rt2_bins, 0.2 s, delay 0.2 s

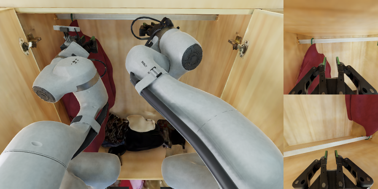R 406 -32 1022, 95 30 3, -30 95 0, 32. L 376 231 971, 98 -12 17, -13 -99 1, 41. Camera -310 0 1172, 81 0 -59, 0 -100 1

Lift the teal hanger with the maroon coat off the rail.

0 128 128 128 128 128 128 164 140 147 129 128 127 134 137
